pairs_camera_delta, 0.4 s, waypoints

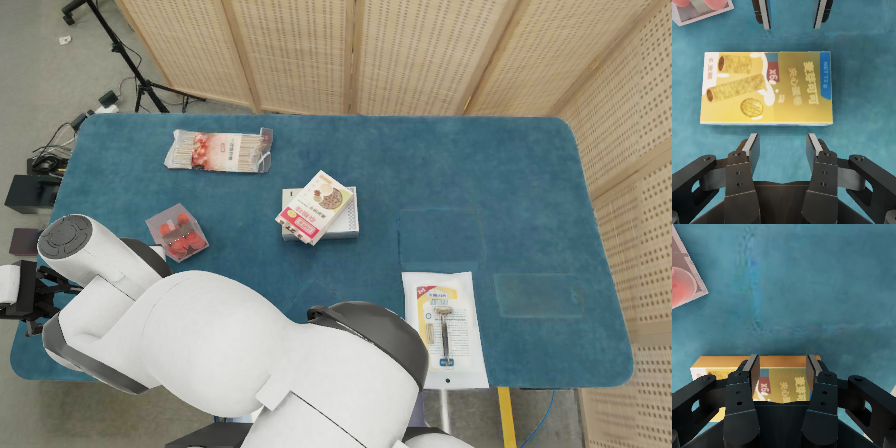R -420 152 780, -16 41 90, 21 90 -38, 42. L -554 169 770, 35 27 90, 21 91 -36, 43. Camera 847, 0 -37 -93

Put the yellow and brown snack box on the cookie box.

R: position x=+1 y=-10 z=+13 rotation rx=+1.4 ry=+0.7 rz=-0.2 grip=-1 | L: position x=-6 y=+0 z=+9 rotation rx=-0.4 ry=+0.4 rz=+0.0 grip=-1
